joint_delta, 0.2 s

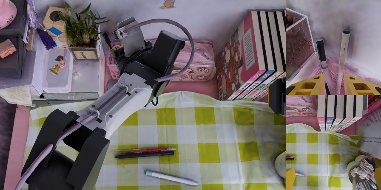R joints -12 78 97 -84 -7 -11, 274 -270 305, 44 3 -90, 1 -100 -3, 94. L joints -33 119 85 -16 -52 -42, 491 77 134, 76 46 -47, 51 -86 -2, 21. Camera 61 31 813, 39 -1 -92, -2 -100 0

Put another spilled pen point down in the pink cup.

L480447511469484491501
